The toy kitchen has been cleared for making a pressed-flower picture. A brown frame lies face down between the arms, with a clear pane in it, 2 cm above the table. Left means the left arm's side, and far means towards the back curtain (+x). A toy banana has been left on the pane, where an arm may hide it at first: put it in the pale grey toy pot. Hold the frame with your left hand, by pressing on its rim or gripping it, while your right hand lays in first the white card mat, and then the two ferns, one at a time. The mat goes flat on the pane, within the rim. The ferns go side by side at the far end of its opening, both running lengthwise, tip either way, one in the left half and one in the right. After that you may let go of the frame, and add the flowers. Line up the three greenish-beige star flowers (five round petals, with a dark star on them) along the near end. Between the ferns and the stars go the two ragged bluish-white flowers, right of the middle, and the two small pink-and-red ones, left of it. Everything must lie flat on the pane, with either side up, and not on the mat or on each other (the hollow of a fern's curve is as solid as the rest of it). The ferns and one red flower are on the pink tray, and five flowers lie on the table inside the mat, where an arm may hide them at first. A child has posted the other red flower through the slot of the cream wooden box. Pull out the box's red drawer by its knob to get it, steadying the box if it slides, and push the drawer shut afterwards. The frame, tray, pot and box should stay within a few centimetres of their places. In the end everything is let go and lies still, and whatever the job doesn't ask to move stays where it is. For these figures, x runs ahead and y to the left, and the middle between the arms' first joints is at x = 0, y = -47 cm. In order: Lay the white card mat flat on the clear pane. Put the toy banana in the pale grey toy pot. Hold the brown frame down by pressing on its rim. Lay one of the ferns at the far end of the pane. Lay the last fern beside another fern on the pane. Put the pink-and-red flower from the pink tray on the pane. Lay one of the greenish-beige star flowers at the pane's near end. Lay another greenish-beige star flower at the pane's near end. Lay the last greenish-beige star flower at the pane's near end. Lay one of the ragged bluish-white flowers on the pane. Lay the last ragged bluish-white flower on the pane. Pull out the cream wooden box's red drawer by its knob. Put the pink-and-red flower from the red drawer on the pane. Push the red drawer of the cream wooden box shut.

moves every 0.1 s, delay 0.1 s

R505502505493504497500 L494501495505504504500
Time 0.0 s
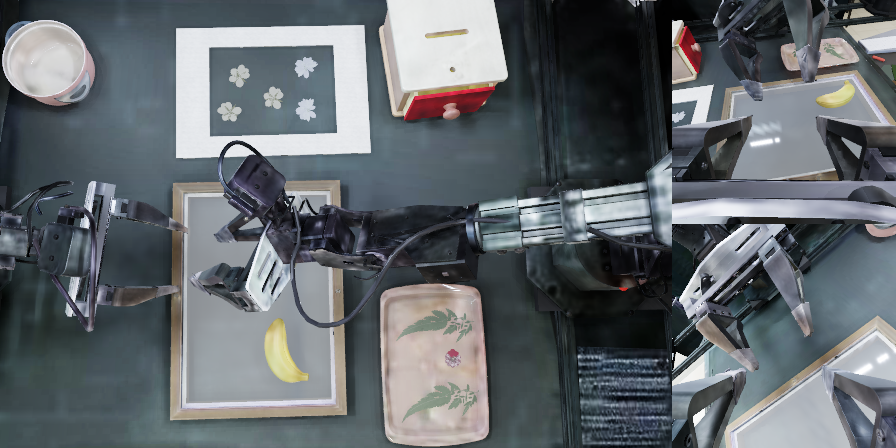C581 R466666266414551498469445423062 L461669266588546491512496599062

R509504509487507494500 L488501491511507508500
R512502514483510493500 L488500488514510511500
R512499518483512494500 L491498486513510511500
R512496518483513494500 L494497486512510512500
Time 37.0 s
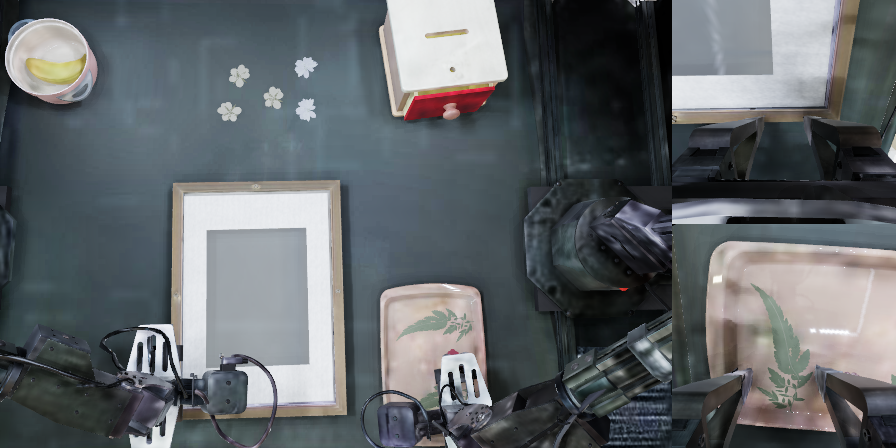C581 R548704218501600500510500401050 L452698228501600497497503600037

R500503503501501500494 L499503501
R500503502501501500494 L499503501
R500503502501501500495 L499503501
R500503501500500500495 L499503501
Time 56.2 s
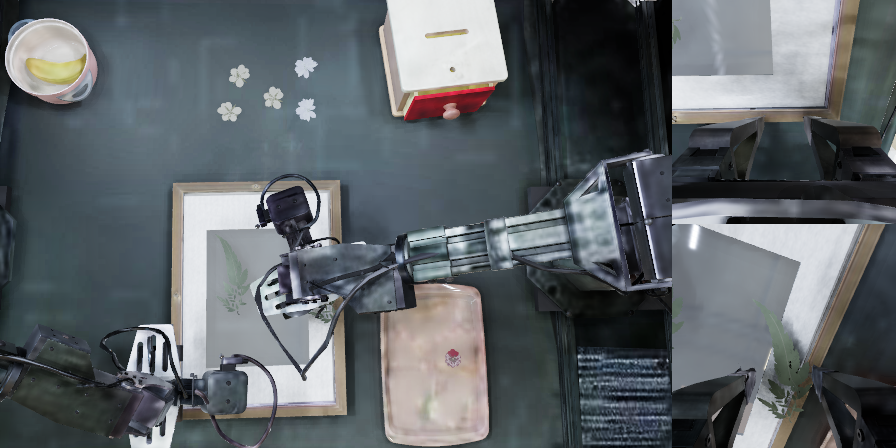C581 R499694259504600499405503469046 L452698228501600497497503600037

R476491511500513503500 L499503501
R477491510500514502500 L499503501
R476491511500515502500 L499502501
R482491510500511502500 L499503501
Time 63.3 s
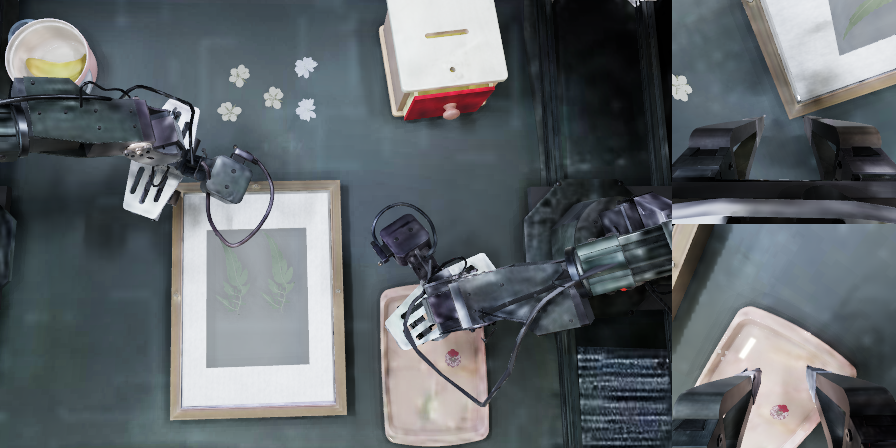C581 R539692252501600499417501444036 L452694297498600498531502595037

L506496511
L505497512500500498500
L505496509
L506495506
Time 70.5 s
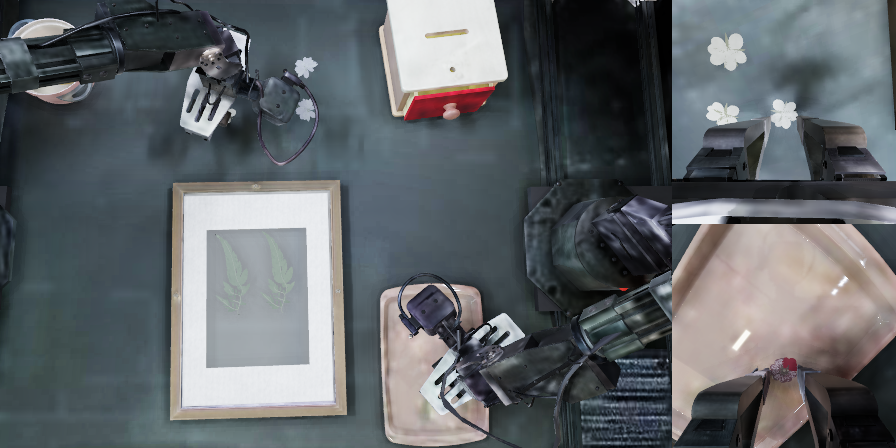C581 R550704233501600499424500435021 L465700324497600498532503595023

L507474466501496497508
R502501501 L506484459501497498500
R502501501 L500500500500500500500
L500500500500500500508
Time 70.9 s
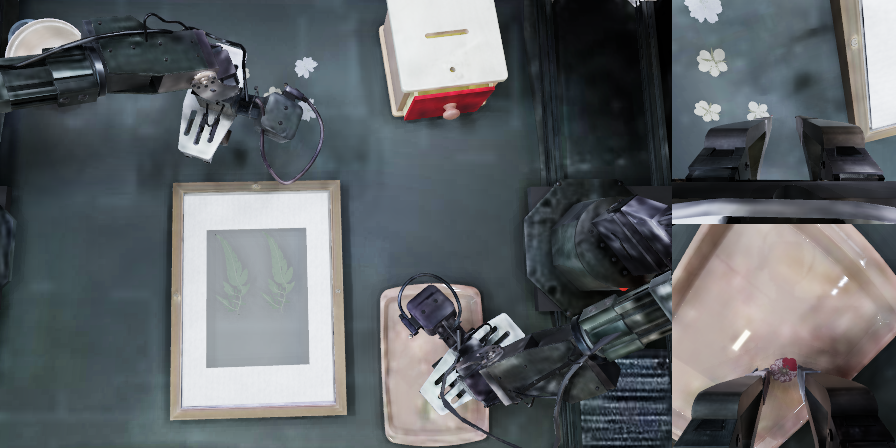C581 R550704233501600499424500435021 L467694314498600499528502596021

R502501501 L499500503
R501501500 L503497497
R501501500 L503496496
R501501500 L503496497500500499508
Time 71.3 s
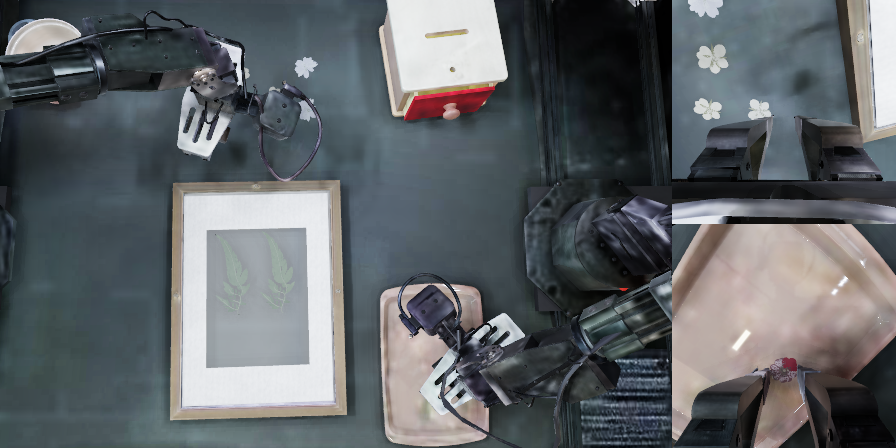C581 R550704233501600499424500435021 L466695316497600498527502596020

R501501501 L502497497
L502497499
R501501501 L502497499500500499508
R502501501 L501497500
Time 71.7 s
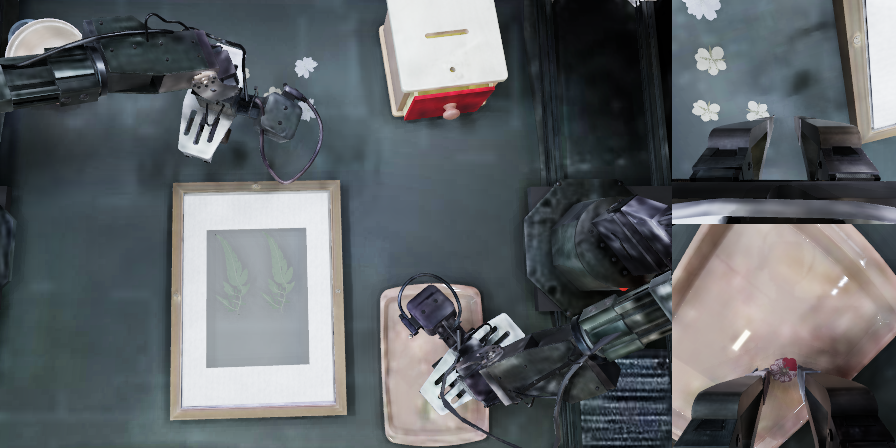C581 R550704233501600499424500435021 L466695315497600498527502596018

R501501501 L502497500
R501501501 L501497500500500499508
R501501500 L501498500
R501501501
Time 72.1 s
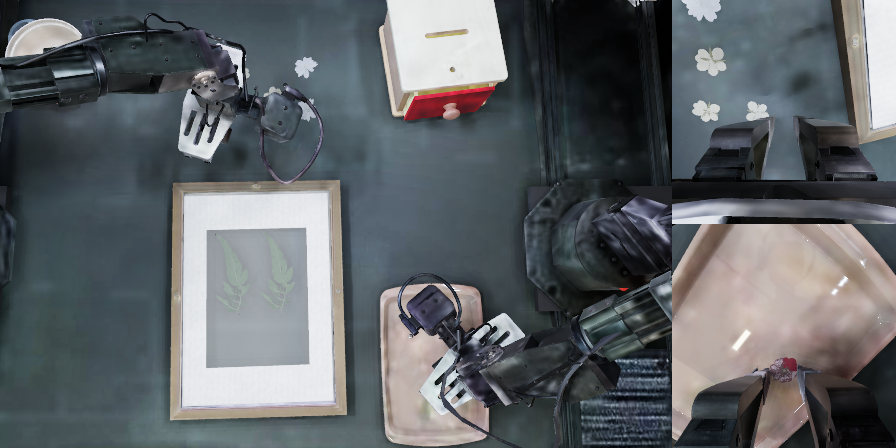C581 R550704233501600499424500435021 L466695315498600498527502596016

hold
R502501501 L501499501501500500508
R502502501 L492497508500493500500
R501501500 L484495517501487499514
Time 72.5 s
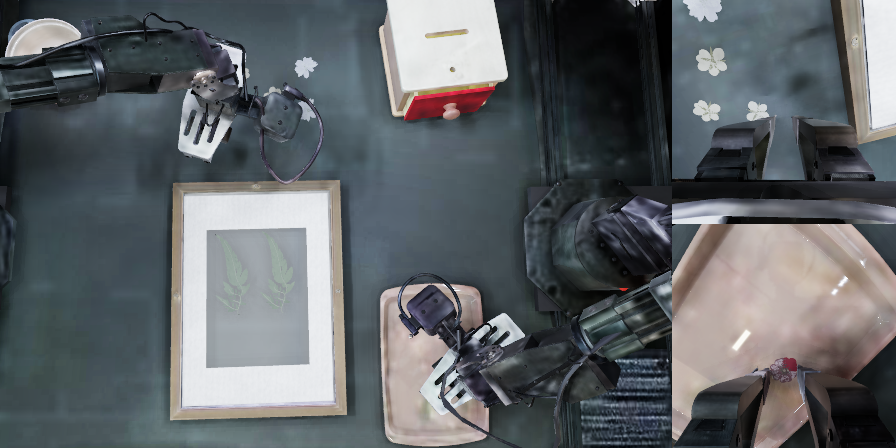C581 R550704233501600499424500435021 L466694315498600498526502597014

R501501501 L485497516500489499500
R502501501 L482499518500488500508
L482499517500488500500
R501501501 L483498517500488499500
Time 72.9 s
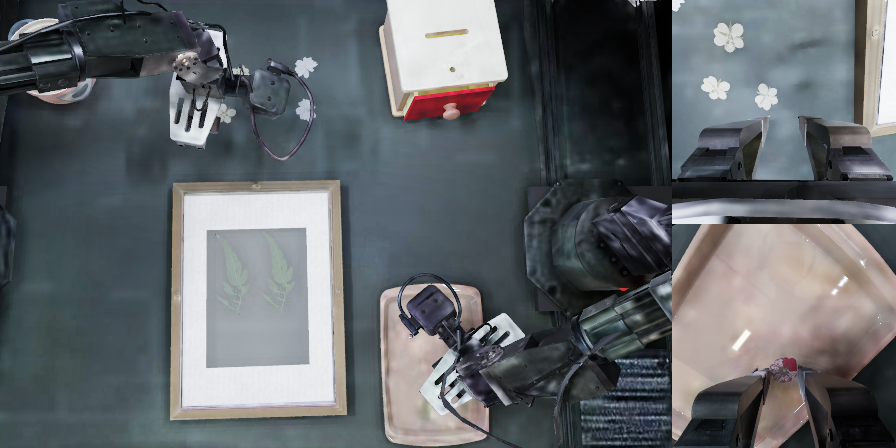C581 R550704233501600499424500435021 L462692320500600499513501599028

R501501501 L487499513500492500500
R501501500 L489501511500493500515
R501501500 L489501509500493500515
R501501501 L489501509500493500508
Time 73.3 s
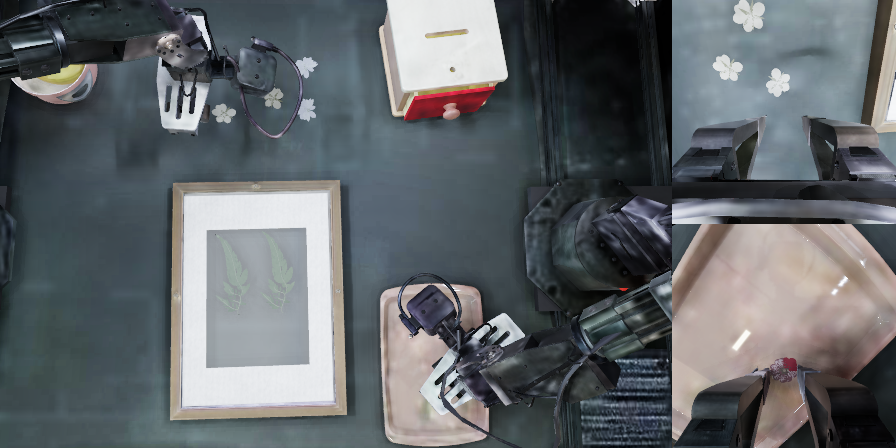C581 R550704233501600499424500435021 L459691323501600499504501600038

R502501501 L489501509499494501500
R501501501 L490502509499494501500
R502502501 L490502509500494501500
R502501501 L490501509500494500500
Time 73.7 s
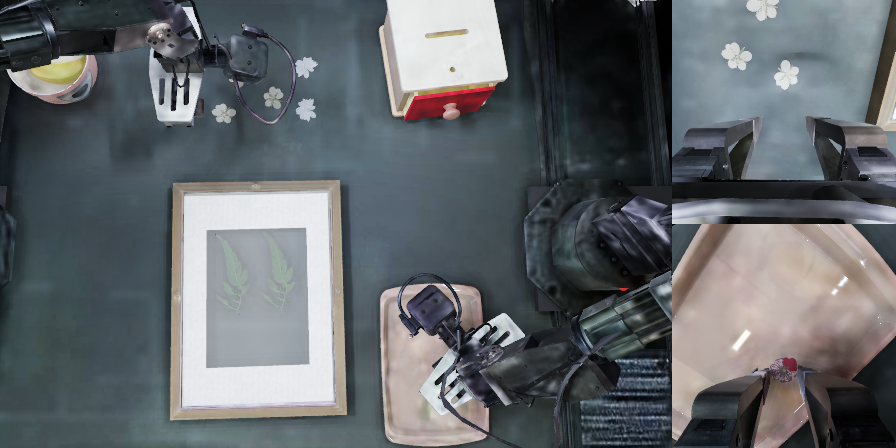C581 R550704233501600499424500435021 L456691326502600499497501600042

L492502506500496500500
R501501501 L493502505499497501500
R501501501 L495503503
R501501500 L496503502
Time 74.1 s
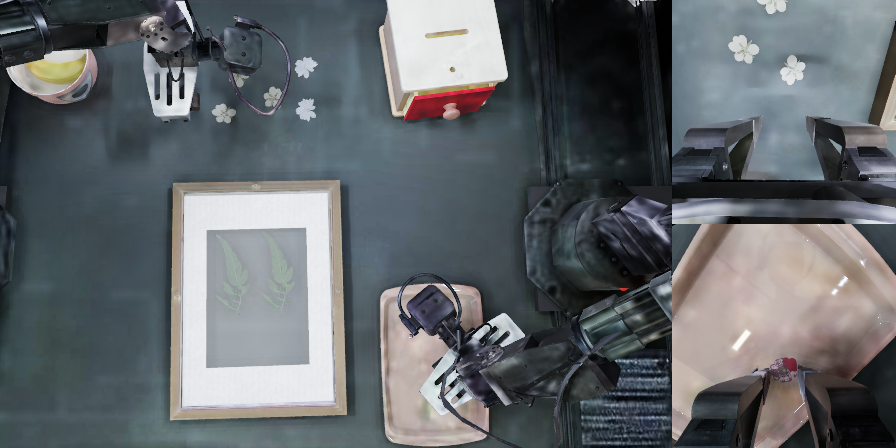C581 R550704233501600499424500435021 L455690327502600499494501600042

R502501501 L497503503
R502502501 L497503503
L497502503
L497503502
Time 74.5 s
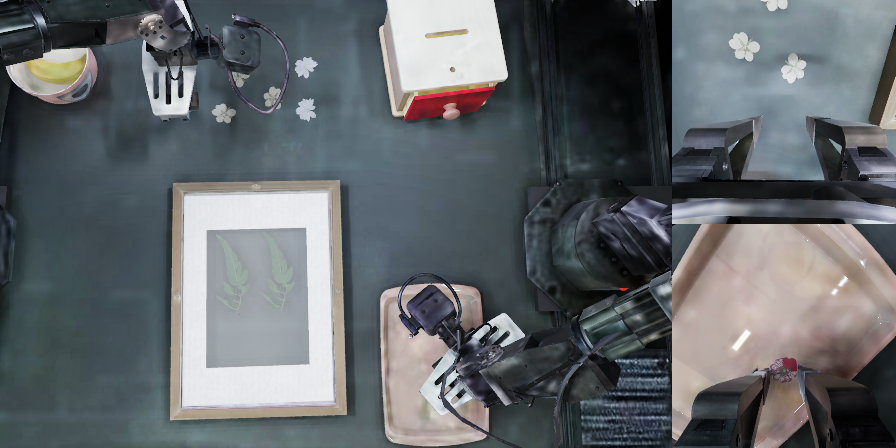C581 R550704233501600499424500435021 L454690327502600499493501600042

R502501501 L499503500
R502501501 L500503499
R502501501 L500502499
L499502500
hold
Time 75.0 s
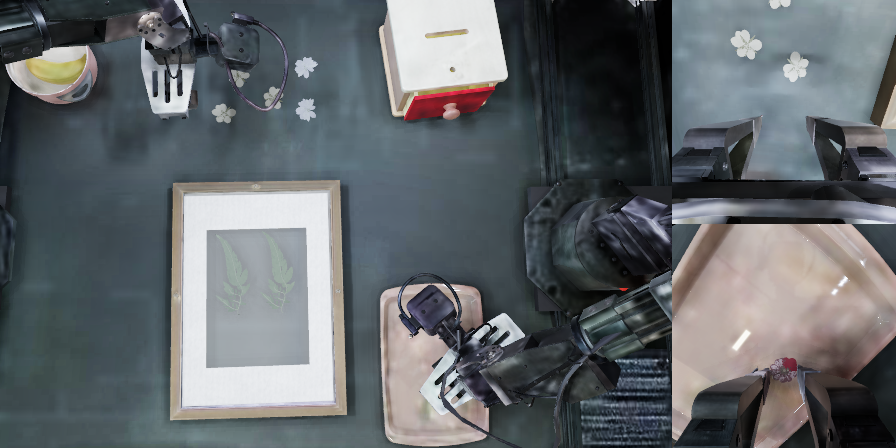C581 R550704233501600499424500435021 L454691328501600499492501600042

hold
R502501501
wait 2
R500478501 L489482497
R499455501 L477463495
R482458501500502500500 L472458495501495499500
R466472503499504501500 L471465496501491499500
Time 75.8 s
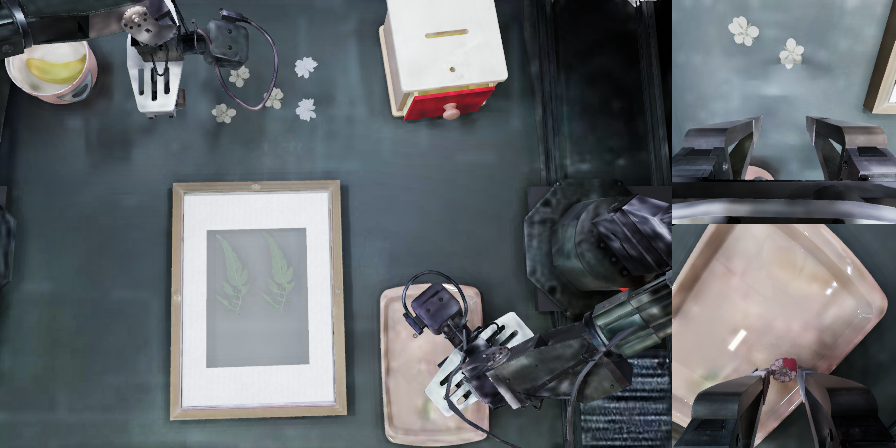C581 R551697234503600501424503435021 L449685326500600498491502600042

R456485506499505502500 L472472496501489499500
R468491505499504501500 L481482497501493499500
R468493504499504501500 L483488497501492500495
R462493504499504502500 L482491497500490500495
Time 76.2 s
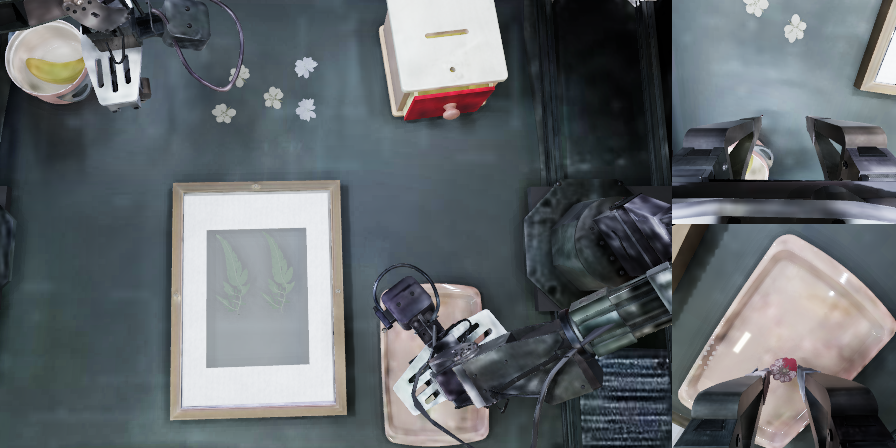C581 R540693235503600501421503438021 L441676325501600499480501598041

R455494506499505502500 L479490497500488500500
R466494504499504502500 L484492499501491500500
R465494506499504502500 L485494498501491500495
R461494506499504502500 L484494498501490500495
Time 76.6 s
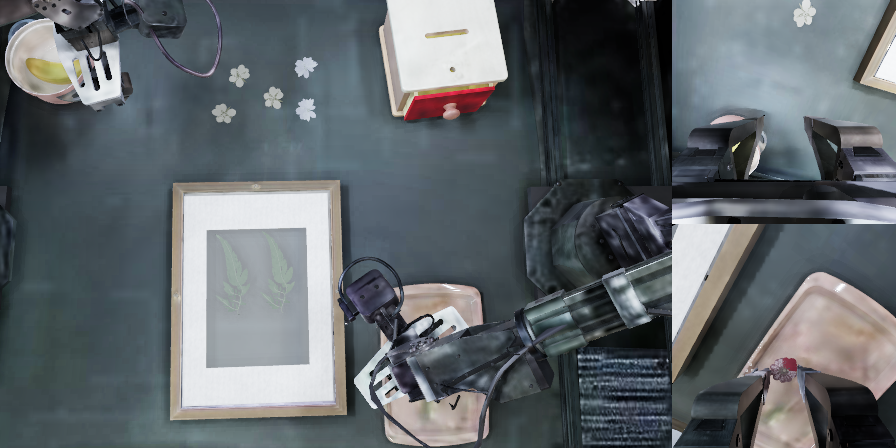C581 R529693236503600501419503442021 L436674323501600499468501595037

R454493507499505502500 L481493497500488500500
R466493505499504502500 L485495498500491500500
R465493505499504502500 L485495499501491500500
R460492505499504502500 L483495497500489500500
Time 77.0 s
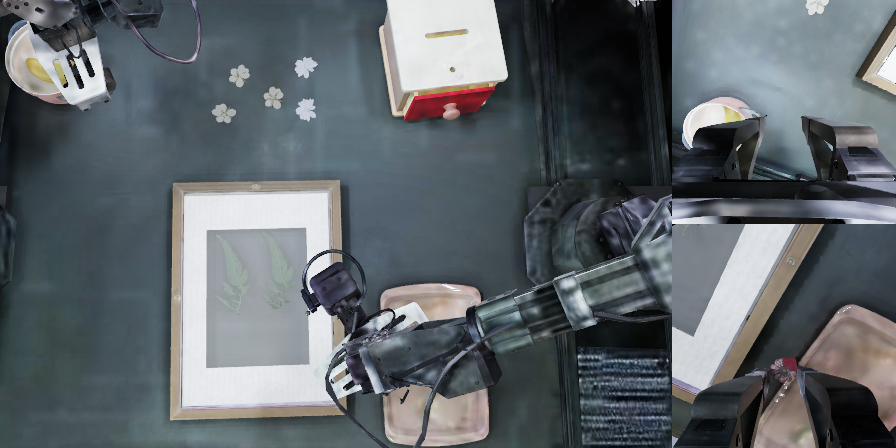C581 R517693238503600501416503446021 L431672322501600499456501590033

R454492508499505502500 L481494497500487500500
R465491506499504503500 L486496499500491500500
R465490506499504503500 L486497498500491500495
R461491506499504503500 L484496497500490500495
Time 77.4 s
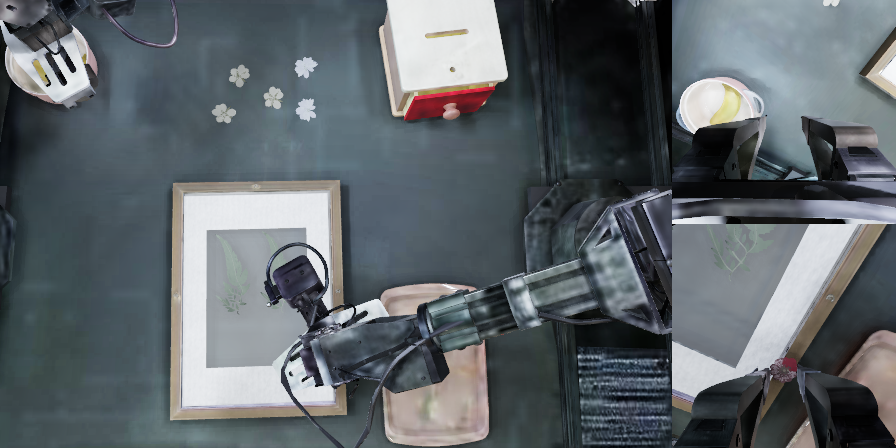C581 R506694239504600500414503449021 L425671322502600499445502583032

R454490508499505503500 L481495497500487500500
R465490508499504503500 L485496499501491500500
R465488507499504503500 L485497498500491501495
R459488507499504503500 L484496497500489501495
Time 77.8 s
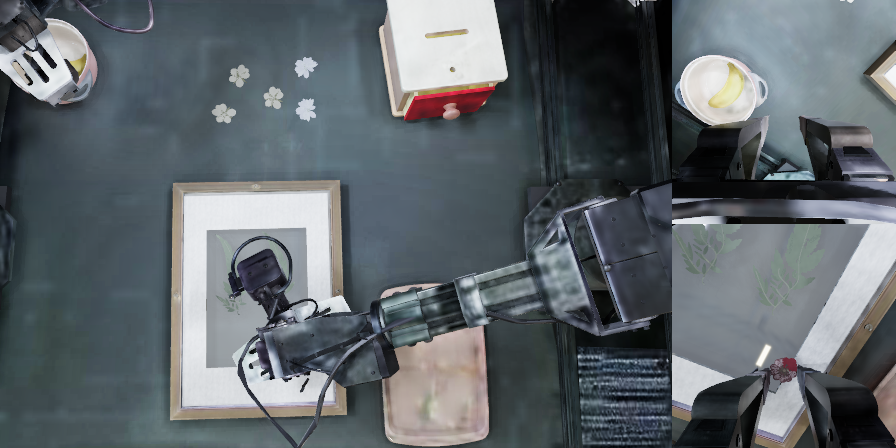C581 R494694241504600500412503453021 L420669321502600500434502575028

R454488508499505503500 L481496497500487501500
R466487508499504503500 L485497499500491501500
R467486508499504503500 L485498499500492501500
R465486506499504503500 L485498498500491501500
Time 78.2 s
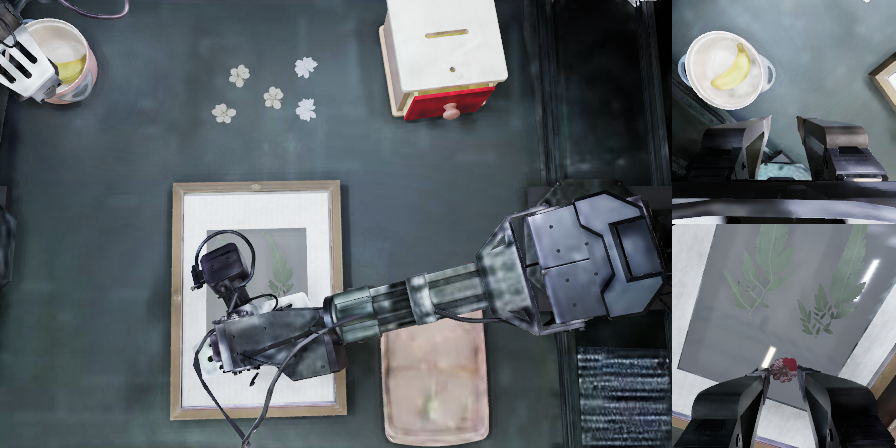C581 R483695242504600500410504457021 L415667320502600500425502566024

R465486507499504503500 L485498498500491501500
R469485507499504504500 L487498498500492501500
R474485506499504504500 L489499499500494501500
R482484505499503504500 L492500500500496501500
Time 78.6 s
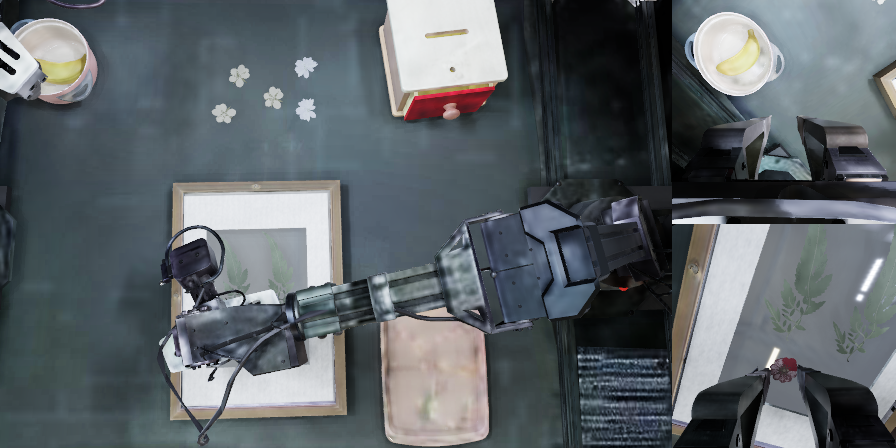C581 R473696243505600500409504459021 L411666319503600500418502558024

R486488504499502504500 L496501500
R488491503499502504500 L497502500
R489492503499502504500 L498502500
R488492503499502504500 L498502500
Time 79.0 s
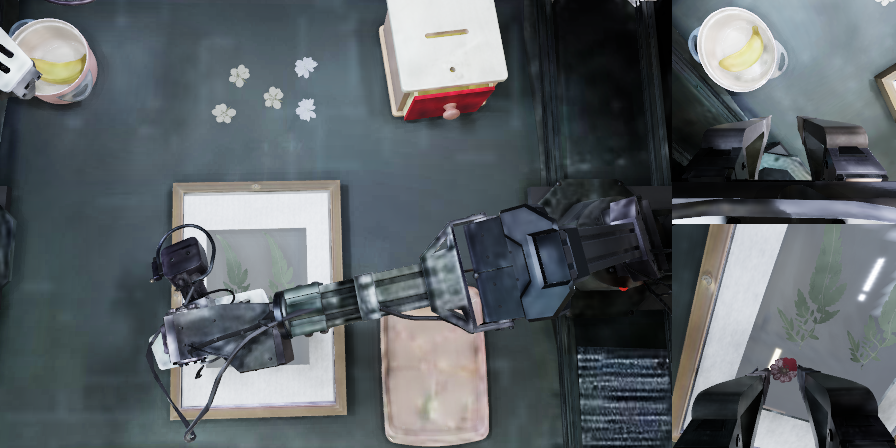C581 R471697244505600500408504460021 L410666318503600500417502556024

R488491504499502504500 L498502500
R488490503499502504500 L498502500
R489490503499502504500
R491489504499502503500
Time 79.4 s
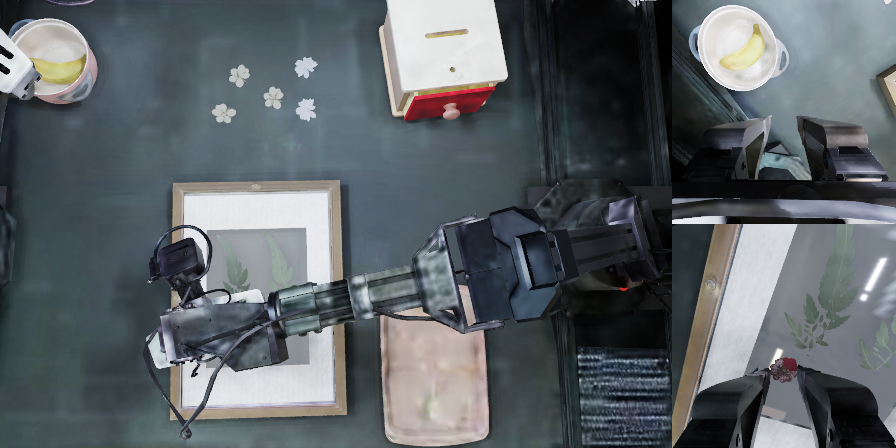C581 R469699244504600500408504461021 L409666318502600500417502556024

R493489504500501503500
R494489504500502503500
R494489504500502503500
R494489504500501503500
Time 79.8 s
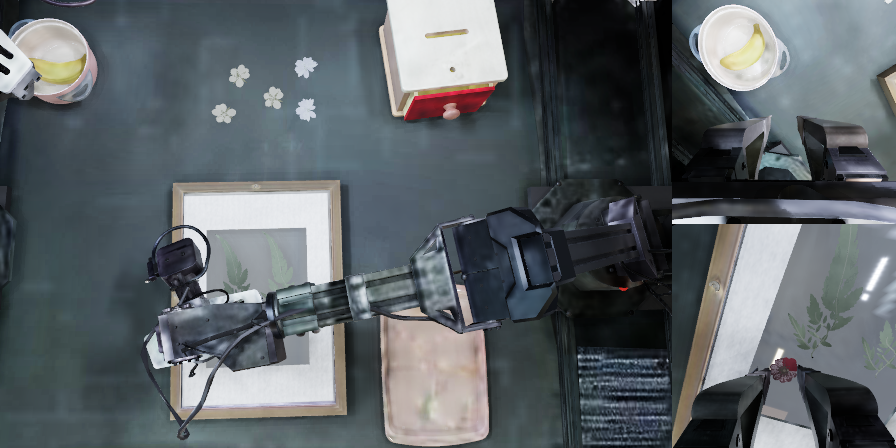C581 R469699244504600499408504461021 L409666318502600500417502556024

R494489504500501503500
R494489504500501503500
R495491503
R497491501
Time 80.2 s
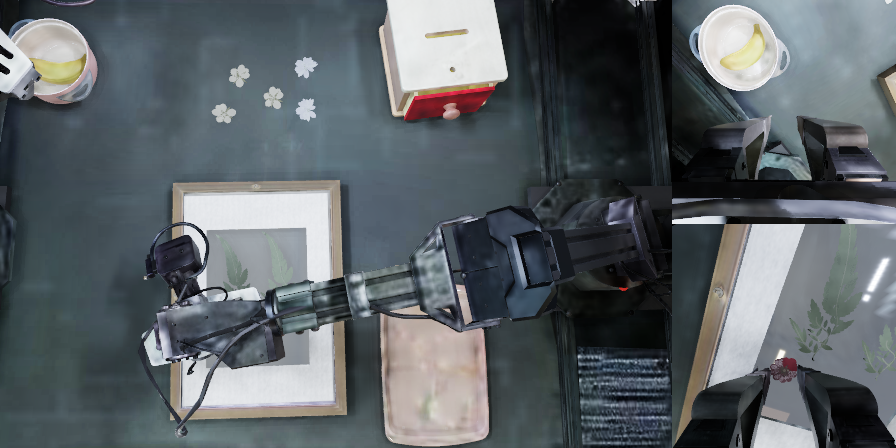C581 R468699245503600500408503462021 L409666318502600500417502556024

R498493500
R499493499
R499494499
R499494499
R500495499
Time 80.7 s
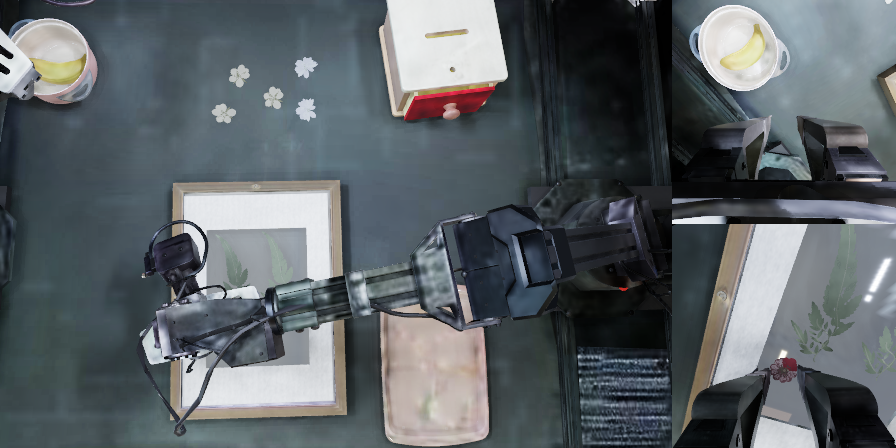C581 R467698245502600500407502462021 L409666318502600500417502556024

R500497499
hold
hold
hold
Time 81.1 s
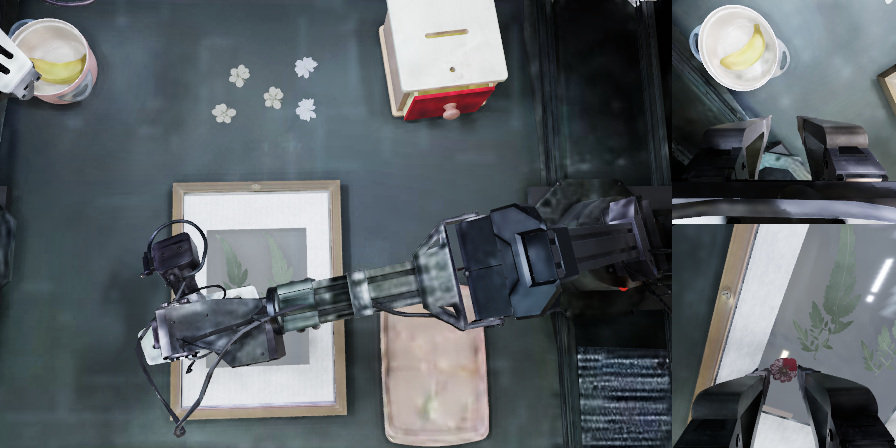C581 R467697245501600499407501462021 L409666318502600500417502556024

R500501500500500500514
R500501499500500500511
R501501499500500500505
hold
